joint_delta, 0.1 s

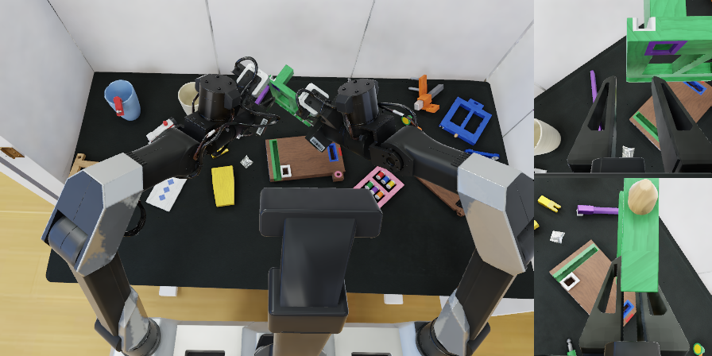R joints 42 103 -84 8 -8 -28, 403 -36 282, 65 49 -58, 74 -60 32, 12. L joints -36 100 -76 -7 5 13, 429 57 307, 75 -49 -44, -60 -79 -13, 30. Camera -30 40 968, 39 1 -92, 1 -100 -1

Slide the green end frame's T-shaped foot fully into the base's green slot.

R502497499496500502488 L500503499496498501499
